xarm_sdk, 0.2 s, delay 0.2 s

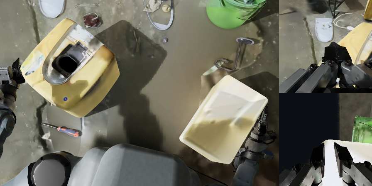R 414 -492 265, 91 4 42, 42 1 -91, 16. L 337 568 433, 88 24 -42, 26 -97 0, 0. Camera 104 17 1443, 20 5 -98, 23 -97 0
right.set_servo_cartesian([414.1, -491.9, 265.0, -64.9, -0.1, -87.7])
right.set_gripper_position(135)
left.set_servo_cartesian([336.8, 568.4, 433.4, 179.7, -65.3, 15.5])
left.set_gripper_position(0)

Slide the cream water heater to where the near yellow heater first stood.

right.set_servo_cartesian([422.3, -467.1, 264.6, -64.6, -0.4, -84.3])
right.set_gripper_position(131)
left.set_servo_cartesian([336.7, 568.2, 433.4, 179.6, -65.2, 15.6])
